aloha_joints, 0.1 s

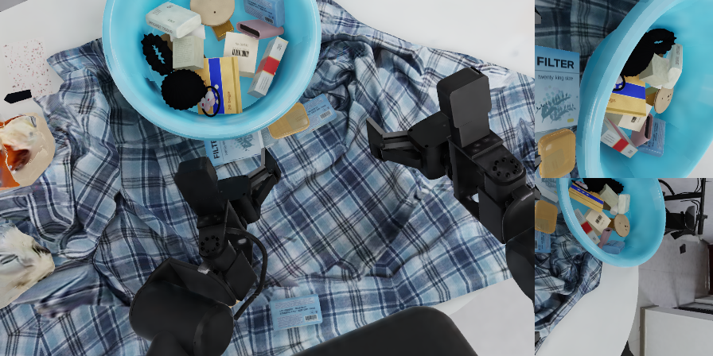R joints 21 -8 -9 -160 -20 80 -1, 357 -219 227, 80 14 -59, 15 -99 -3, 107. L joints 5 17 -37 -107 39 21 32, 401 7 50, 78 -28 -55, -14 -95 28, 106. Camera 153 36 1093, 19 -7 -98, -33 -94 0
[0.093, 0.305, -0.643, -1.876, 0.679, 0.375, 0.561, 1.00, 0.373, -0.144, -0.155, -2.794, -0.347, 1.396, -0.023, 1.00]

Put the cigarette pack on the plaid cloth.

[0.032, 0.259, -0.646, -1.767, 0.666, 0.357, 0.528, 1.00, 0.373, -0.144, -0.155, -2.794, -0.347, 1.396, -0.023, 1.00]
